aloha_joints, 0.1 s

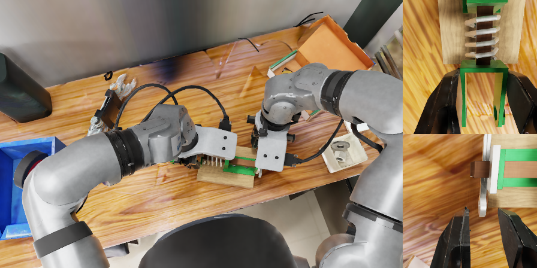R joints -107 -61 127 5 9 -35 46, 234 -157 48, -18 8 -98, 41 91 0, 26. L joints -106 30 -101 1 -48 39 -45, 251 -23 49, -10 -21 -97, -91 42 0, 38. Camera 87 15 698, 30 -8 -95, -27 -96 0
[-1.851, 0.517, -1.768, 0.011, -0.830, 0.685, -0.786, 0.48, -1.864, -1.062, 2.212, 0.089, 0.165, -0.607, 0.795, 0.32]

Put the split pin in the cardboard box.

[-1.851, 0.518, -1.767, 0.011, -0.830, 0.685, -0.786, 0.00, -1.855, -1.057, 2.213, 0.085, 0.153, -0.600, 0.785, 0.31]
